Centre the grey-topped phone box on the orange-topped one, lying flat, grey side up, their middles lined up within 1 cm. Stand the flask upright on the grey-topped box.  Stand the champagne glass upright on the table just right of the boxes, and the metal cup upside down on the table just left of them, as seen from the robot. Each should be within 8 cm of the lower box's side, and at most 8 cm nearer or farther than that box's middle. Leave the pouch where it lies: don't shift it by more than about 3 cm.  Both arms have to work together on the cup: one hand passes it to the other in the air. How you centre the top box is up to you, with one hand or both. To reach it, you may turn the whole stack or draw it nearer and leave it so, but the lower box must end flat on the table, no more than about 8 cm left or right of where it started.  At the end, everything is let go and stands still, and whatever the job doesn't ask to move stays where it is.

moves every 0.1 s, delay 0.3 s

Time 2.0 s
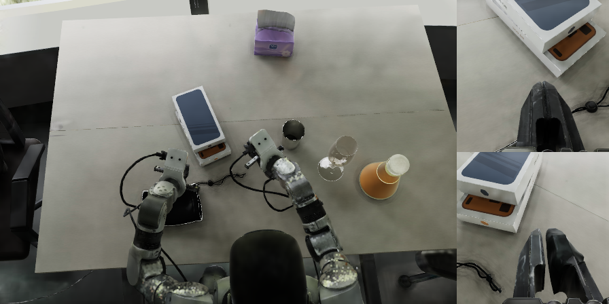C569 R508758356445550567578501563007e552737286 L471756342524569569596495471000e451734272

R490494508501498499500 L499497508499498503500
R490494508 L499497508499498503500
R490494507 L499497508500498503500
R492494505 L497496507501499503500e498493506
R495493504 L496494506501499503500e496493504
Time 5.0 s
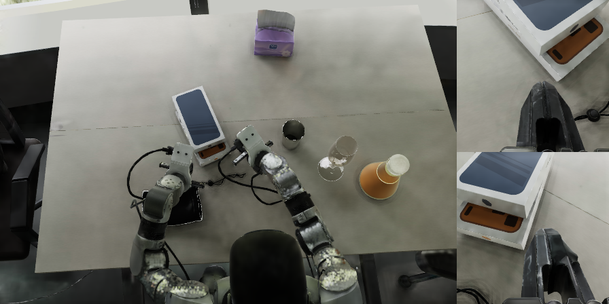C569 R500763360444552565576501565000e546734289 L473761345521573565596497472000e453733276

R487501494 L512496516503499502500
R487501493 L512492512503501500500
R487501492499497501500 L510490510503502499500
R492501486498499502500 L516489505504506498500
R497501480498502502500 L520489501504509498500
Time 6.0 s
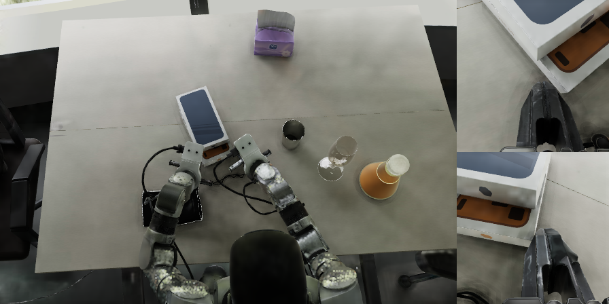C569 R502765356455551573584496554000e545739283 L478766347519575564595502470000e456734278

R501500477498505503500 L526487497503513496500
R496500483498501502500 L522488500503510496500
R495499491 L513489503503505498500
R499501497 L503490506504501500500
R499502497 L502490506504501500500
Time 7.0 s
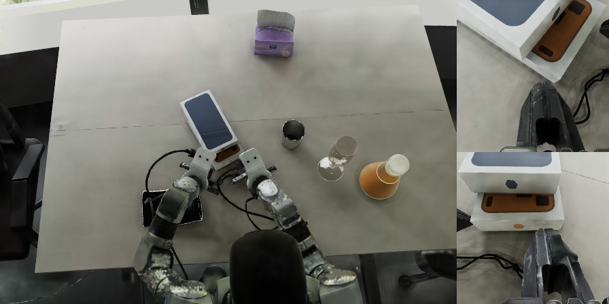C569 R506764349461551576588498547000e546744276 L485765342532573560589498454000e454734276

R508486498 L490474504503500500500
R503488504500498502500 L491477507505498500500
R497491510501496503500 L490482512506495499500
R493496514502494503500 L491485515508494498500
R493497514502494503500 L491487515508493498500
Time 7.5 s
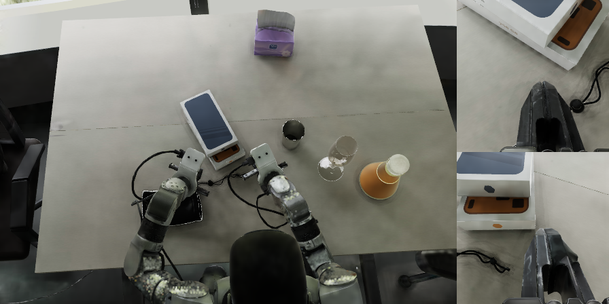C569 R512759350460550577588498547000e550743278 L479761341532573560589498454000e450732274

R494498512502495503500 L490489514507493499500
R496500507500497502500 L493490511505495500500
R498501506500498502500 L492489511505495500500
R498500506500498502500 L491490511506495500500
R498499507501497502500 L491490512506495499500
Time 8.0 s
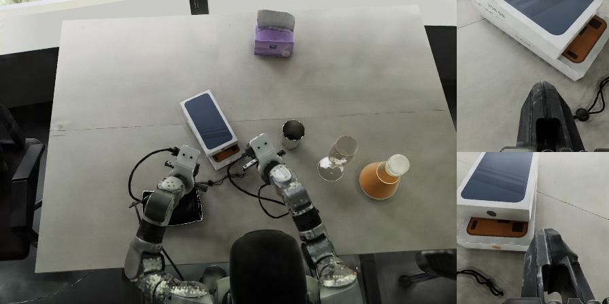C569 R509757356453546575585499553000e550740282 L477759344531568566592497460000e450732274

R498499506501498502500 L491490512506495500500
R499500503 L490489513506494500500
L490489513506494500500
L490490511505495501500
L491492508504496501500
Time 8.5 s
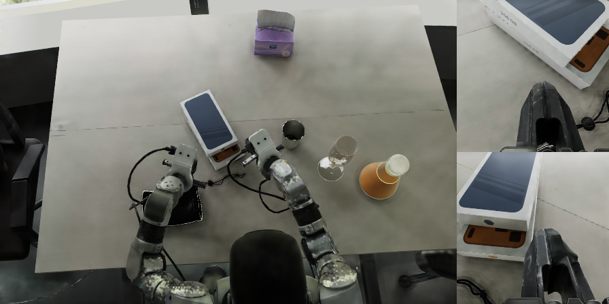C569 R508756359450544575583499556000e550739284 L476758346529565570593497465000e451733273

L494492507504498501500
L495492506503498501500
L495492506503499502500
L495493505503499502500
L496493506503499501500
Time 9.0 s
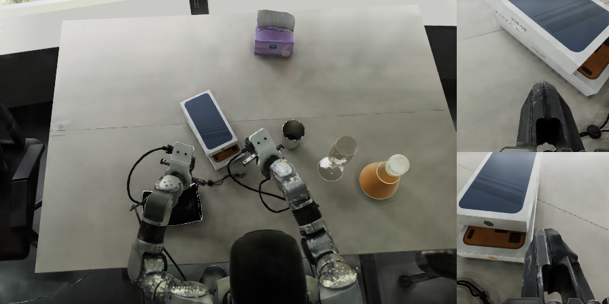C569 R508756359450544574583500556000e550738284 L474757348527563573595497468000e451734273

L495492506503499502500
L495492506502499502500
L496492505502499502500
L496492505502499502500
L496492506503499501500
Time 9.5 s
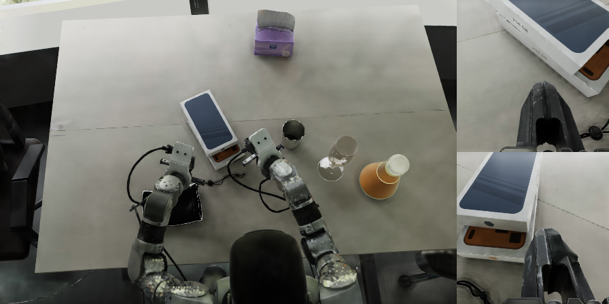C569 R508756359449544574583500556000e550739284 L474757348526562573595497469000e451734273

L496491506503499501500
L496491506503499501500
L496492505503499501500
L496492505503499501500
R500503501499497499500 L496491506503499502500
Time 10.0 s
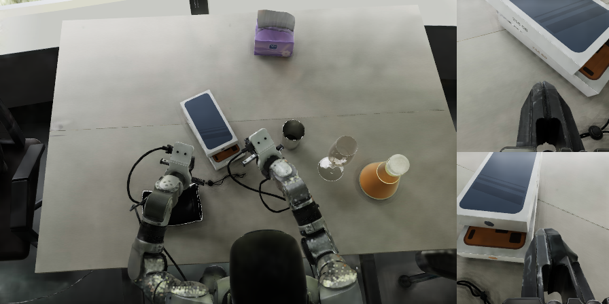C569 R508756359449544574583500556000e550738285 L474757348526563573595497469000e451734273

R501506503497494498500 L496489507503499502500
R501508504496491497500 L504495507501500502500
R500508504496490496500 L512501507499501502500
R499516503497492497500 L515511510
R498524501498494498500 L513518511
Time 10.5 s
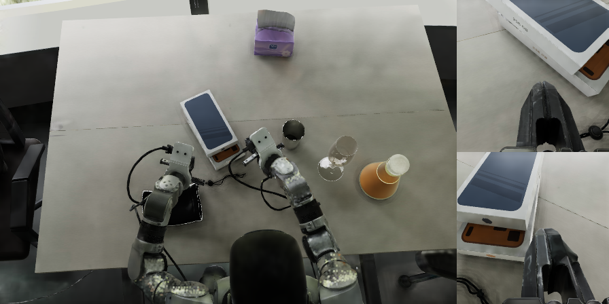C569 R508758360446546570579501561000e551737286 L474757348527563573595497468000e452734274

R492520497500497498500 L512511515502500503500
R487511494 L513501517503500503500
R485502493 L512495517503500503500
R485501492 L515492516503500501500
R485500492 L514491512504501500500
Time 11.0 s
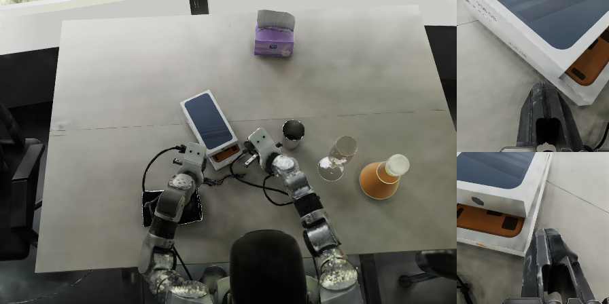C569 R506765359442550565575501566000e551735288 L482765351526566570595497468000e457736276

R487500492499497501500 L512489509504502499500
R488500487499498502500 L512488504504504498500
R488500482499500503500 L513488500503504498500
R488500479500501503500 L513487498503504498500
R487500478500501503500 L513487496503504497500
